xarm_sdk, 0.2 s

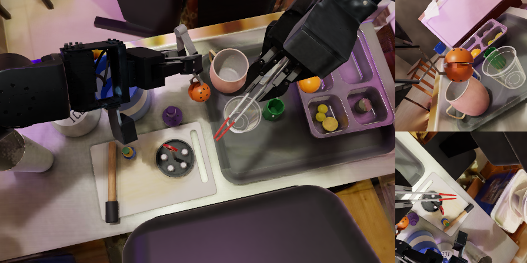R 295 -105 389, -24 50 -83, 75 64 17, 15. L 421 -20 252, 23 -84 -50, 62 52 -59, 46. Camera 152 15 821, 22 -4 -98, -20 -98 0
right.set_servo_cartesian([294.9, -105.3, 389.3, 168.7, -31.7, 136.2])
right.set_gripper_position(117)
left.set_servo_cartesian([420.7, -20.4, 252.0, -130.0, 39.5, 167.1])
left.set_gripper_position(365)

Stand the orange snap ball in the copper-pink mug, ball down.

right.set_servo_cartesian([295.1, -105.2, 389.2, 168.6, -31.6, 136.2])
right.set_gripper_position(59)
left.set_servo_cartesian([435.1, -62.5, 235.5, -141.0, 47.4, 153.5])
left.set_gripper_position(350)
